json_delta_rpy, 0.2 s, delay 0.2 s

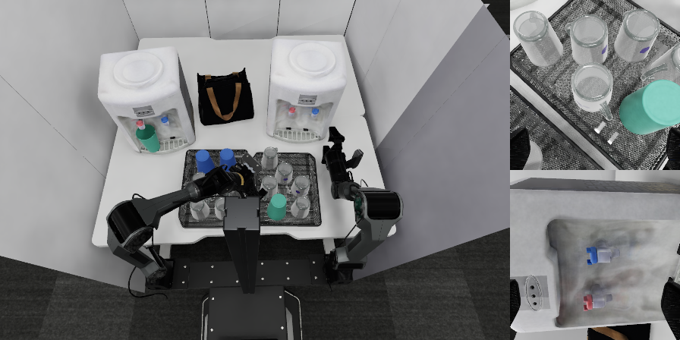R 425 -306 221, 99 2 -11, -11 0 -99, 99. L 262 -23 199, 35 -45 -82, -79 -62 1, 99. Camera -162 -4 1091, 47 -2 -88, -3 -100 1

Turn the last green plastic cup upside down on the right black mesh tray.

{"right": {"grip": 1.00}, "left": {"position": {"x": 22.1, "y": 53.3, "z": 5.3}, "rotation": {"roll": -5.4, "pitch": -5.3, "yaw": 9.1}, "grip": 1.00}}
